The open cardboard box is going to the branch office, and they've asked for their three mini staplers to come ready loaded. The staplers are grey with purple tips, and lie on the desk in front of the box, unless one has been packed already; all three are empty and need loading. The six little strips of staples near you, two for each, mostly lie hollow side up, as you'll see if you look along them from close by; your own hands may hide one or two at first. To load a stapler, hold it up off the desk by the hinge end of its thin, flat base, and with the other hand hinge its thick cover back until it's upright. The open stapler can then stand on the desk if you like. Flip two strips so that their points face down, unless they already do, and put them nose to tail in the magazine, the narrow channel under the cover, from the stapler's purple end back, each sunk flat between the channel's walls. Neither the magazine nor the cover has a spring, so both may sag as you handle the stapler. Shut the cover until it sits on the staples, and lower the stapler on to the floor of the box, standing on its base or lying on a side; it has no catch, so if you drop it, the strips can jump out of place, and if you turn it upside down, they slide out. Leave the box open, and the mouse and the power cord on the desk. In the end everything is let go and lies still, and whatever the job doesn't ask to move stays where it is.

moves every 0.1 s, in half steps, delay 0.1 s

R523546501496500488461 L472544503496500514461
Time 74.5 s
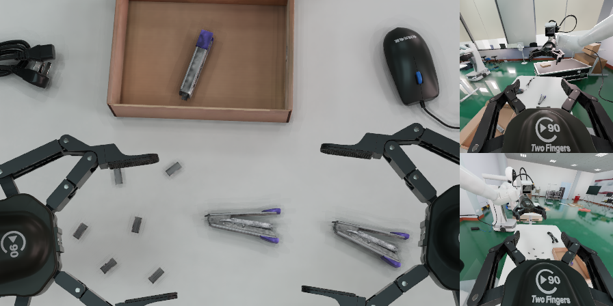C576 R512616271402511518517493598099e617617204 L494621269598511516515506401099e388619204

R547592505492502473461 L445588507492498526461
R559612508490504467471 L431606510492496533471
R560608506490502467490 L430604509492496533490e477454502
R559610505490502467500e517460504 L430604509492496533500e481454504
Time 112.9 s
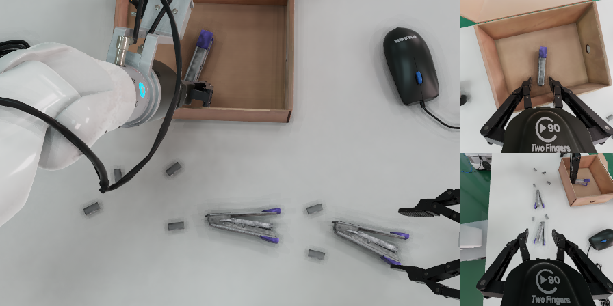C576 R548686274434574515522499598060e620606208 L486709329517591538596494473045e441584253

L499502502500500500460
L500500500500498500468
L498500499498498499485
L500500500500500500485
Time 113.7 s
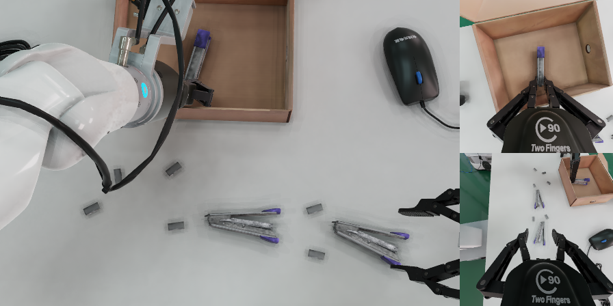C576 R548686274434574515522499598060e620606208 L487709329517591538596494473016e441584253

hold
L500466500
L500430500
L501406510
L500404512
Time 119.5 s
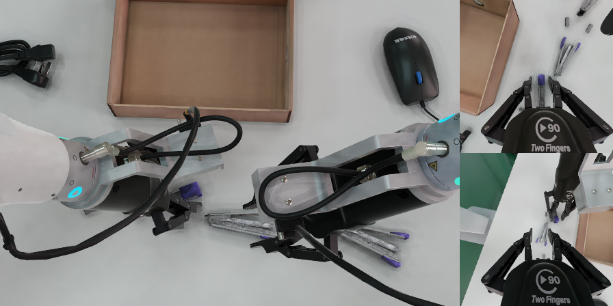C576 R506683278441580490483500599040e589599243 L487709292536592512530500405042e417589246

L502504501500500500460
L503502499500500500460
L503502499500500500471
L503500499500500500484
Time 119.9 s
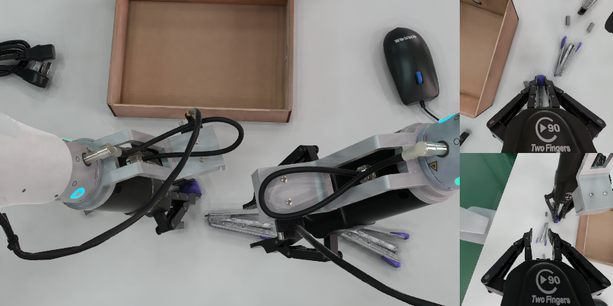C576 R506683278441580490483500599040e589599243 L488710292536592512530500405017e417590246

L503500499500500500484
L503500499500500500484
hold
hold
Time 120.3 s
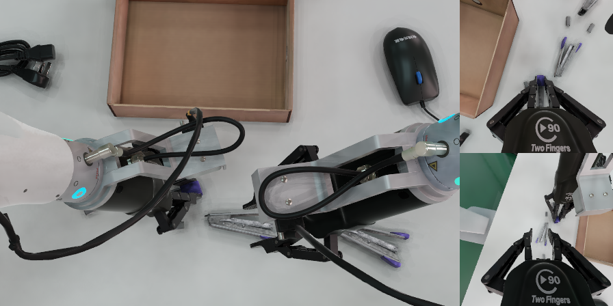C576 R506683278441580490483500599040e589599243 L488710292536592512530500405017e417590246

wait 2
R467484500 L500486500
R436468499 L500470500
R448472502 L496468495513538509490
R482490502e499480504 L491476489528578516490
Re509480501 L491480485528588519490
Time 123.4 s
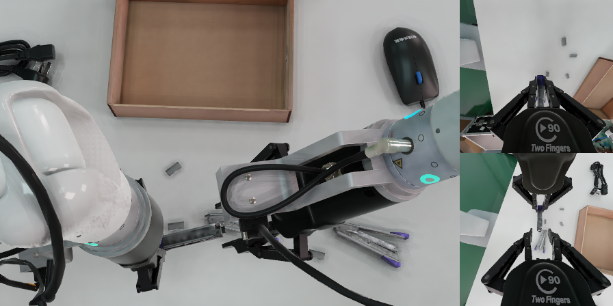C576 R498679277442581490483500599040e588591245 L480693274503600500483501599017e430577251

R491512499
R483524496
R479532488
R481532490
R486522493
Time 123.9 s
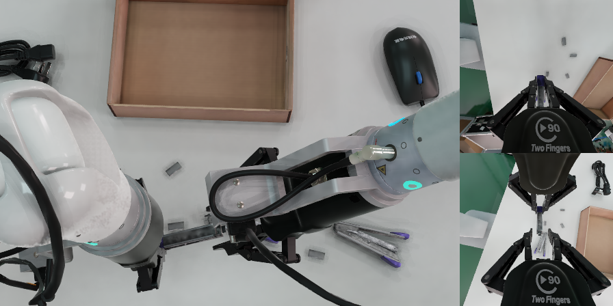C576 R495683277441580490484500599040e587593245 L480693274503600500483501598017e430577251

R492514494
R495508497501500498460
R499506497501500498460
R501502498501500498473
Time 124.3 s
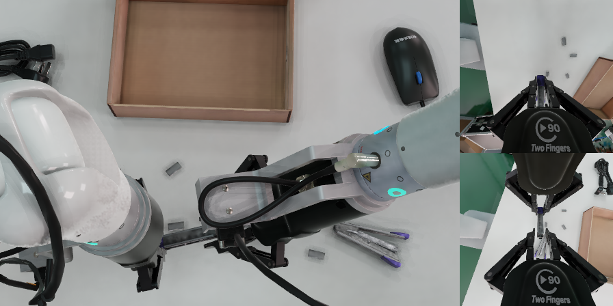C576 R493686276442581491484500599021e586595245 L480693274504600500483501599017e430577251

R503502499500500500485
R503504499500500500485
R503504499500500500485
hold
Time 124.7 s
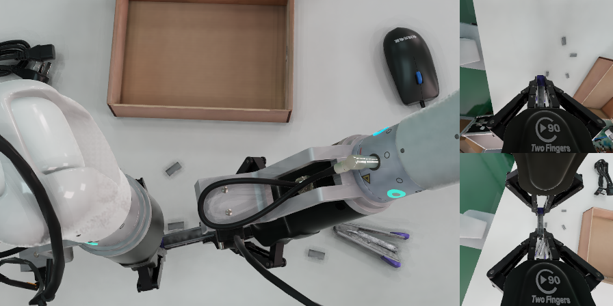C576 R493686276441580491484499599016e586595245 L480693274504600500483501599017e430577251

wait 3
L500500500499500502520
L500500500499500502520
L500500500500502500517
R496494499 L498500499500502500505
R496494499
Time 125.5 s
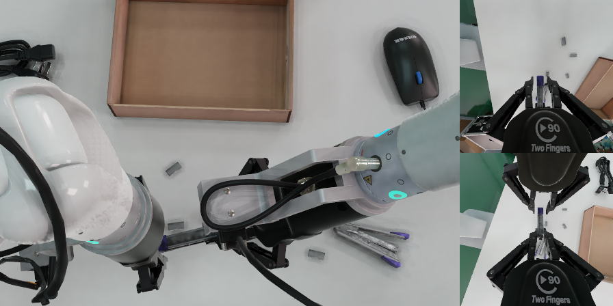C576 R494687276442581491484499599016e586595245 L480693274503600499483501599035e431577251

R497496501
R497496501
L500466500
L498432499
R499540483500520512490 L499452502499466490500
R499582466499540523490 L494492501496432481500
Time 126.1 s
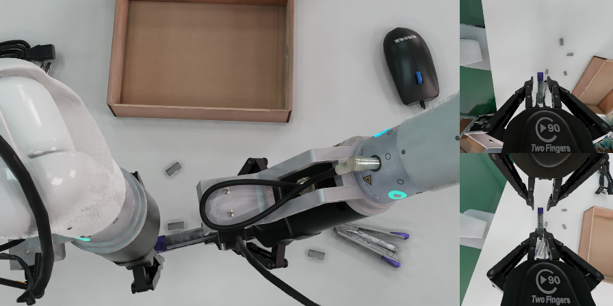C576 R492687276440579493486499599016e588596244 L480685273505600499478502598036e429573250

R521572468496528514490 L487512498490422479500e421508472
R523530491496510502490 L488512497487422477500e423514468
R502498508 L489510498482422476500
L488512497479422477500
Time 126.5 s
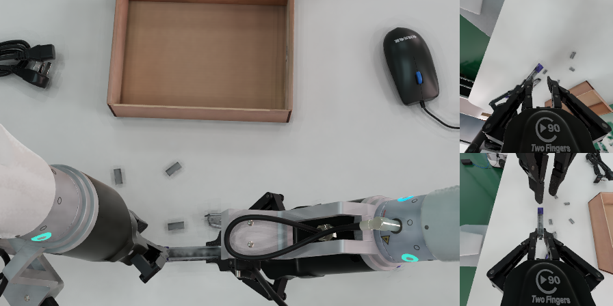C576 R494696272433574501501500600016e600606233 L478686274520598499431515571036e415575245

L491512496477422477500
L492512494477424477500
L491512496472426477500
L489512495469428477500
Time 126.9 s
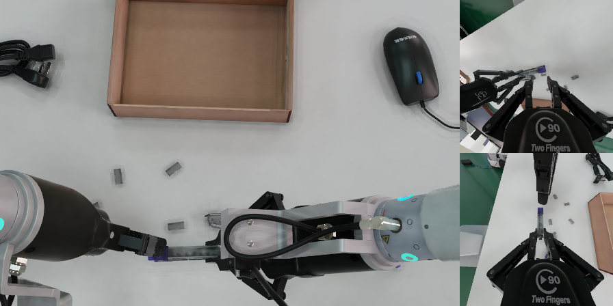C576 R494696272433574501501500600016e600606233 L477688274537593499409536519036e403580238

L488512497465426477500
L490512493462428477500e460544459
L489514495459430478500
L489516491455434477500
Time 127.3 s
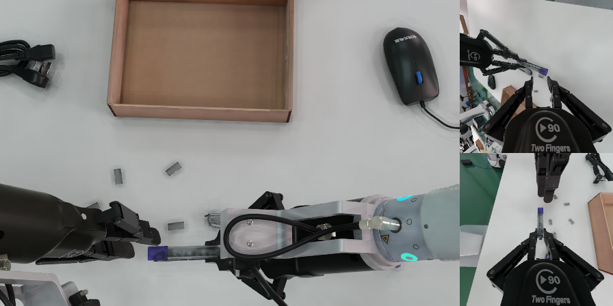C576 R494696272433574501501500600016e600606233 L475690273552585500421548461036e394588230

L489516491452434478500
L494514491451436477500
L492514490448438478500
L491514492445440478500
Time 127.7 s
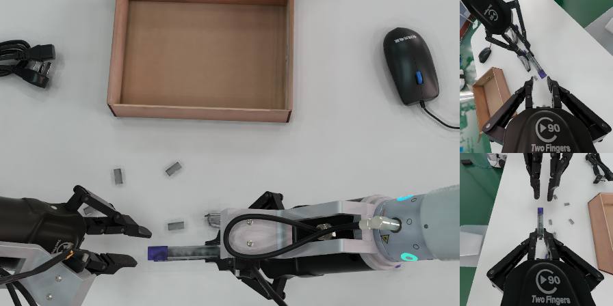C576 R494696272433574501501500600016e600606233 L473692272565576500459536416036e392595226

L494512491443444477500
L497512491440446475500
L504508491465472484500
L509504489491496496500
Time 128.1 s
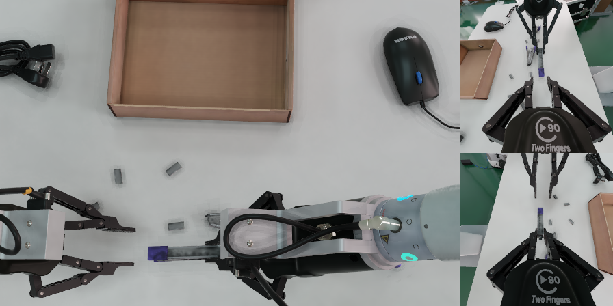C576 R494696272433574501501500600016e600606233 L471695271576565501499503400036e394602226

L511498495
hold
hold
hold
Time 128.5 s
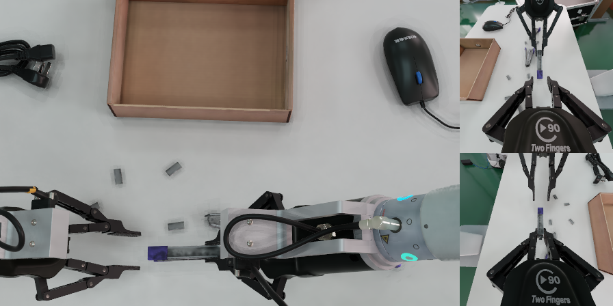C576 R494696272433574501501500600016e600606233 L472695270577564500500500400036e395603226

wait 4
L512510500
L522520500
L530524498498500499500
L533524498
L526518498
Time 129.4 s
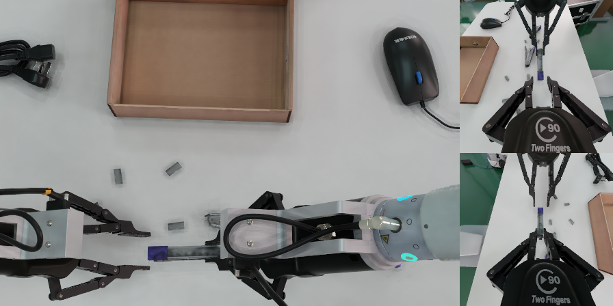C576 R494696272433574501501500600016e600606233 L476698271577564500500500400036e396605227

L517510497
L510502499499500497479
L507500500499500497479
L503500499498500499486
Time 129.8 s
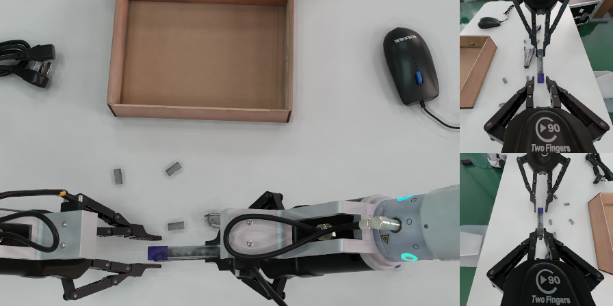C576 R494696272433574501501500600016e600606233 L478700271577564500500500400024e397606227

hold
hold
L504498501
hold
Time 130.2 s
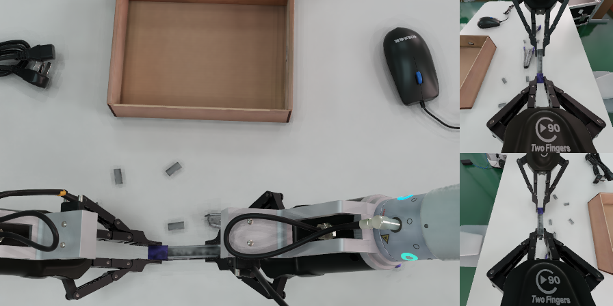C576 R494696272433574501501500600016e600606233 L478700270577564500500499400017e397607228

L502490501
L499482502
L500468500
L500460500
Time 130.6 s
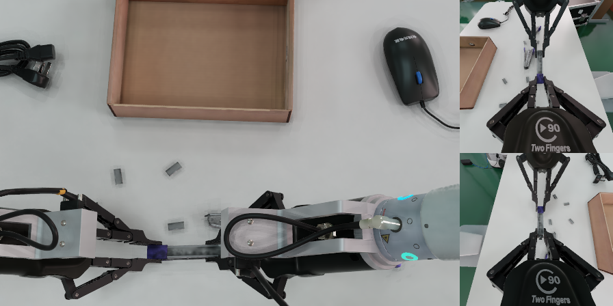C576 R494696272433574501501500600016e600606233 L478698270577564500500499400017e396605227

L503452502
L508450503
L515450503
L519452503
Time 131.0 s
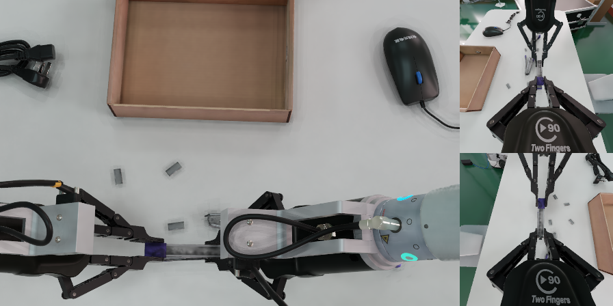C576 R494696272433574501501500600016e600606233 L480689270577563499500499400017e393600226

L525458502
L531460501
L537466503
L539470502
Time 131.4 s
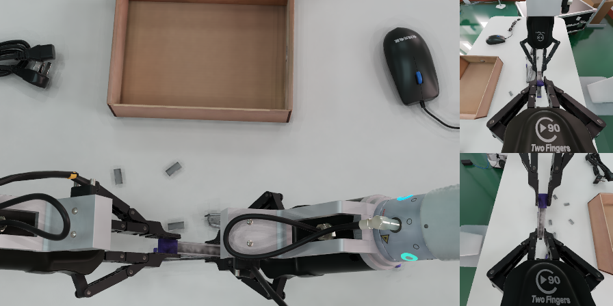C576 R494696272433574501501500600016e600606233 L487681270577563500501499400017e392595226

L545480501
L549484501
L545492501
L539498499
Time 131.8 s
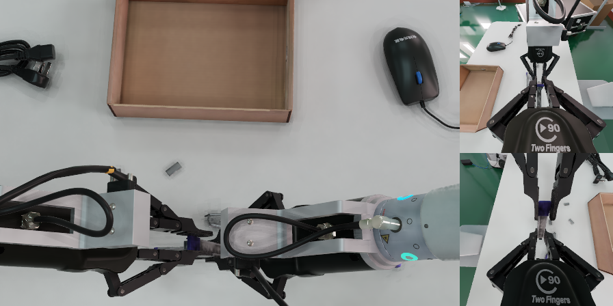C576 R494696272433574501501500600016e600606233 L496676271577563500501499400017e393593227

L526502500
L517504499
L507504500502500501511
L502504501502500501511
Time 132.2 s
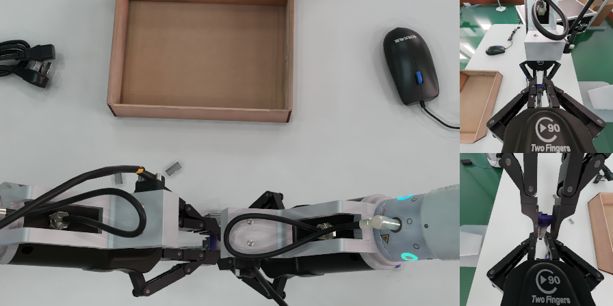C576 R494696272433574501501500600016e600606233 L501676270577563500500499400019e394593229

L500502500500500500508
hold
hold
hold
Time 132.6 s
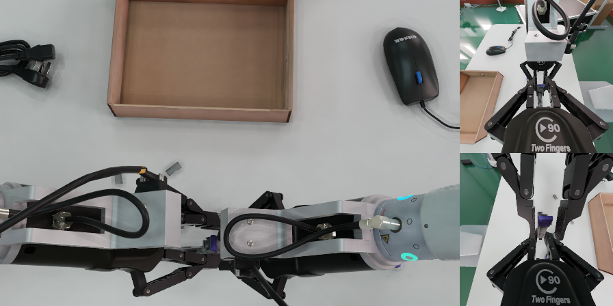C576 R494696272433574501501500600016e600606233 L501676271577563500500500400027e394592229

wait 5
L476476501
L452454500
R498512499 L421466529498488511500
R497522501 L401492545492478519500
R497528501 L398516560491470528500
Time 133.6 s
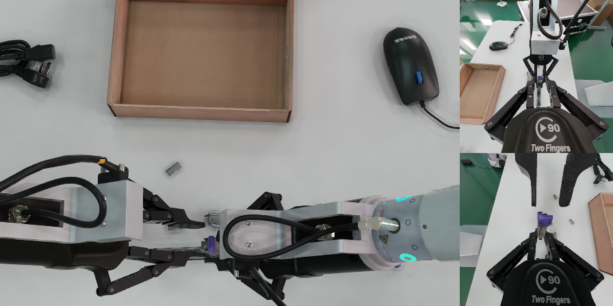C576 R493697272433574501501500600016e600607233 L490672272574567501505496400027e391587227

R497528501 L407532565491464532500
R500524500 L434550574493460532500
R503518499 L458564578495458533500
R502512501 L495578569497462529500
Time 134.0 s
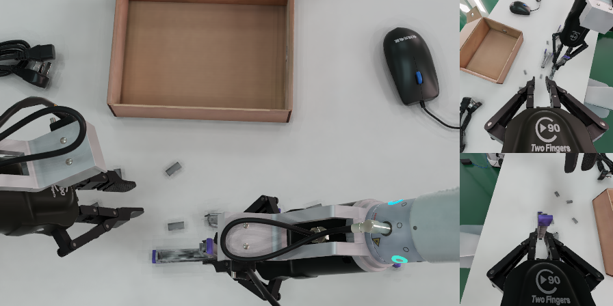C576 R493702272433574501501500600016e598610233 L473681285555582514536491407027e393580228

R502508501 L523580568501466527500e573488567
R502504501 L549582554502472523500
R502504501 L566584546501478520500
R503504502 L550550519501494513500
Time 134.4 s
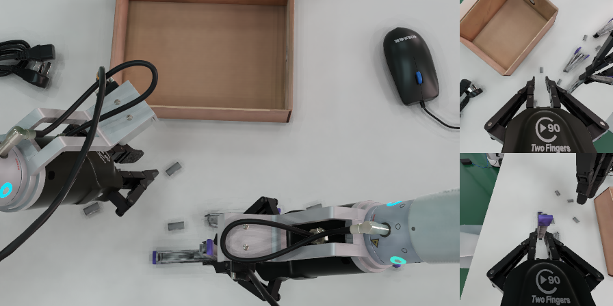C576 R493703271433574500501500600016e598610233 L476698298534591525564497423027e405576239

R503504502 L527512503502506504500
hold
hold
hold
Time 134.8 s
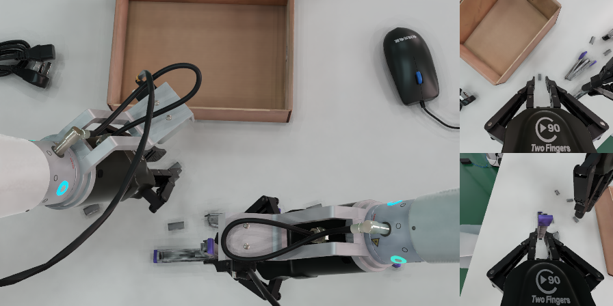C576 R493703272433574501501500600016e598610233 L481702299530592525563500423027e414577245

hold
L506526506500502500500
L512550510500504500500
L512544500
L511526495
